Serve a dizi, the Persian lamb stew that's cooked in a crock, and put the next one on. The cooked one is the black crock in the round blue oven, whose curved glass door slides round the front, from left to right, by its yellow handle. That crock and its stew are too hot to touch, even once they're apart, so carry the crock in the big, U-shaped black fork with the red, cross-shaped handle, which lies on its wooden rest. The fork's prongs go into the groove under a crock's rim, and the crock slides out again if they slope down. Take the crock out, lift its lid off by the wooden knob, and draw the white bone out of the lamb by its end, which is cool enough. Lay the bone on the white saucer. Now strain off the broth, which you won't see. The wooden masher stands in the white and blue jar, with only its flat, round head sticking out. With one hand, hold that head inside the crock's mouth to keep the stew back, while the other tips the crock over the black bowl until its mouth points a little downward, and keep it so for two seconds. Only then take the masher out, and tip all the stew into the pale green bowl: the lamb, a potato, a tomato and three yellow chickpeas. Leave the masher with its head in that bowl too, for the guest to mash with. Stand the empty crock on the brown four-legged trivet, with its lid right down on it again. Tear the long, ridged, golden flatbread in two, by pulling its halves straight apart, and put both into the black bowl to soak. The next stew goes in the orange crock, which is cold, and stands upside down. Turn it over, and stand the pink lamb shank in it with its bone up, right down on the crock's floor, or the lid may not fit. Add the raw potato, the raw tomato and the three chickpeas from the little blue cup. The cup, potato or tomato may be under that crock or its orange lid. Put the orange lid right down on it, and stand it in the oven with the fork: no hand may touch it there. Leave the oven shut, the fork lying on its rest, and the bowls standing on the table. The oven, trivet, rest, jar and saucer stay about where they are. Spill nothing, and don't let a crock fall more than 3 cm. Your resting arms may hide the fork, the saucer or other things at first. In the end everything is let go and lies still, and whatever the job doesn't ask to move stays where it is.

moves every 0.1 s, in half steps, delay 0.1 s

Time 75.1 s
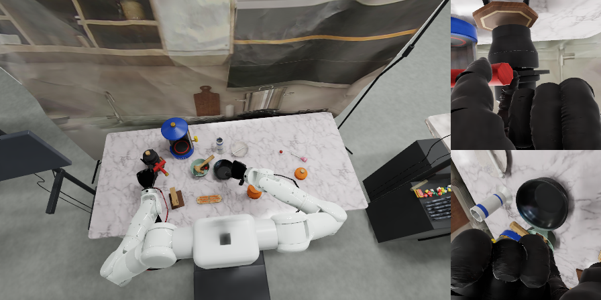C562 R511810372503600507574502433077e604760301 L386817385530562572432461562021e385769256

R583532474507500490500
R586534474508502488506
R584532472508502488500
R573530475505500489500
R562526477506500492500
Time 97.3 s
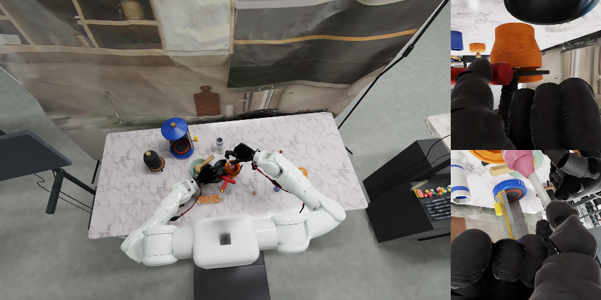C562 R495781382426556463547504412010e600764306 L485814372579561494537461584020e395780278

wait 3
R502518504497500501494
R506536509
R505552506497502501494
R503558502
R498562499
R498562499
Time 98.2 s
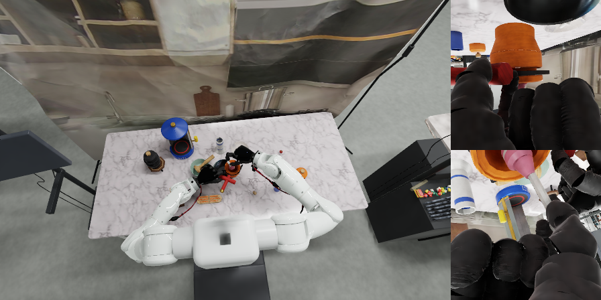C562 R495792383425556463546504411010e598767306 L485814372579561494537461584020e395780278

R499564497
R501564498
R500550500
R500538500
R501520498
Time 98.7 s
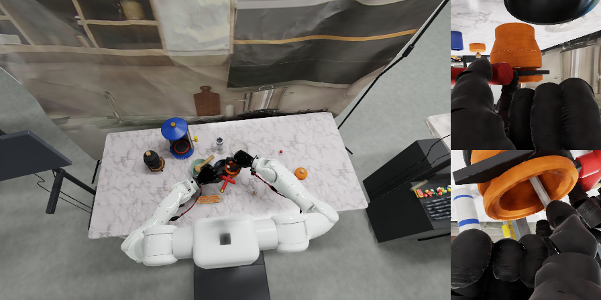C562 R495804384425555463546503411010e596770305 L485814372579561494537461584020e395780278

R501510496
R501504498497500501527
R503504499497500501527
R503504499500500500517
hold
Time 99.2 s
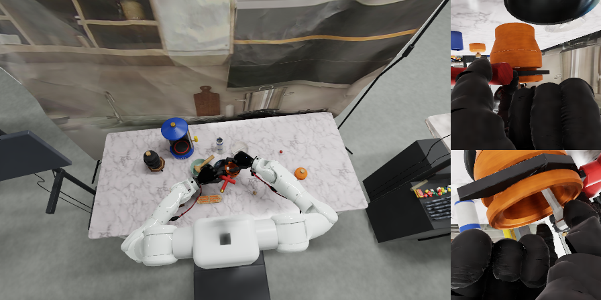C562 R495805384425555463546503411030e596770305 L485814372579561494537461584020e395780278

R504480501
R509460501
R537442489505502486500
R561438474511506473500
R576476455516506465505
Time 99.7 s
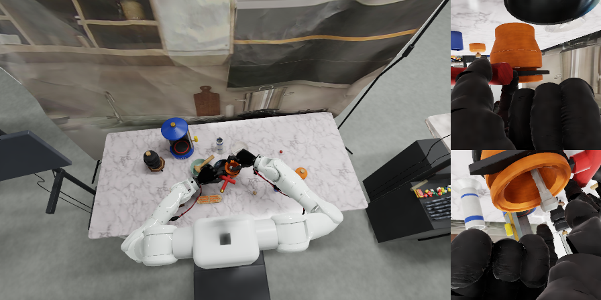C562 R503796382430563467544501410030e602763302 L485814372579561494537461584020e395780278

R580518443518506459505
R578556442514506459505
R571570445513504463500
R565580450510506468500
R557584452507506471500
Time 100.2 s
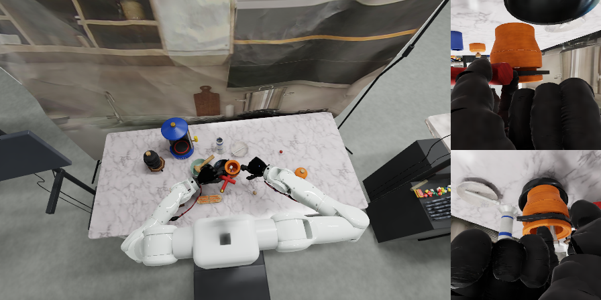C562 R522808371454587482539501408036e614746293 L485814372579561494537461584020e395780278

R548586458506504477500
R543586462505502479500
R540586469503504481500
R534584472503504485500
R527574477502504487500
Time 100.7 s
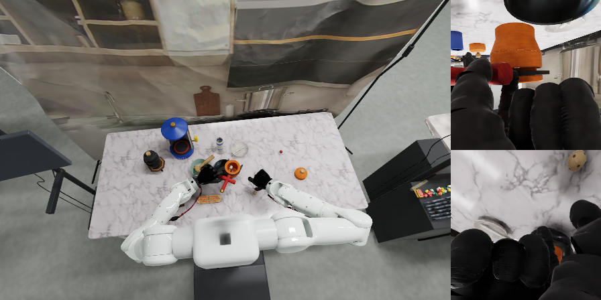C562 R533828363471595490536502407036e615744290 L485814372579561494537461584020e395780278

R525564481501504488500
R513536487499502494500
R506514492
hold
hold
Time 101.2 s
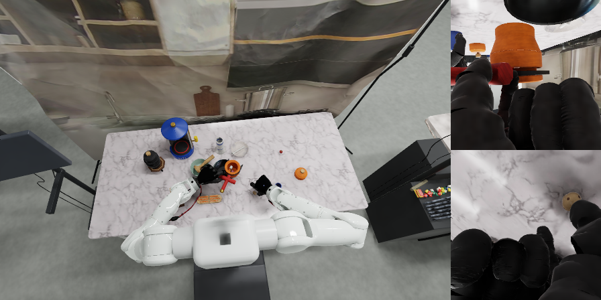C562 R536836361476597491535500406036e613749288 L485814372579561494537461584020e395780278

R498514496
R495528494
R491536492
R492534494
R492532497
R492532497
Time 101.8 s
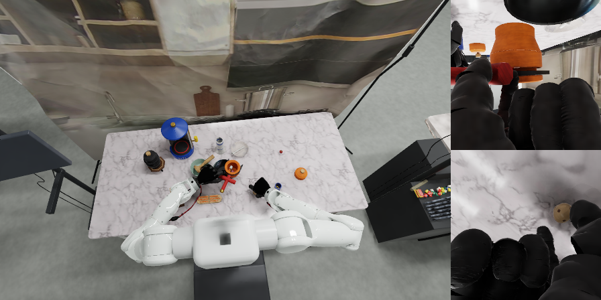C562 R534843360475596491535500406036e611754287 L485814372579561494537461584020e395780278

R497520498
R498508499
hold
hold
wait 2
R500500500501500498462
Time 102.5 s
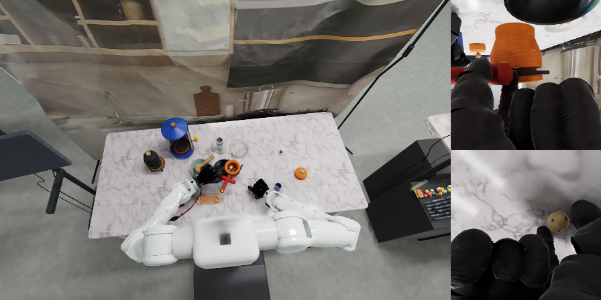C562 R533846360475596491535500406036e610757287 L485814372579561494537461584020e395780278

R500500500501500498462
R498500499500500500485
R497500498500500500485
R497500498500500500485
hold
R498474499
